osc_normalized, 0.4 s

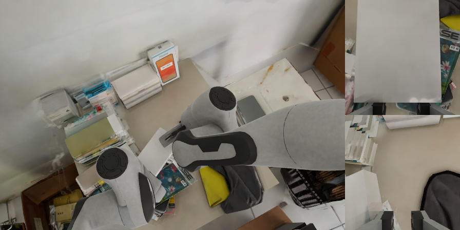R 498 -60 134, 16 28 -95, 20 -95 -24, 19. L 418 127 130, 1 -9 -100, -87 -49 4, 33. Camera 250 89 962, 35 -17 -92, -43 -90 0

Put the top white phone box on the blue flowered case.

[-0.262, 0.052, -0.125, 0.001, 0.006, 0.039, 0.45, -0.288, 0.047, -0.126, 0.002, 0.005, 0.043, 0.15]
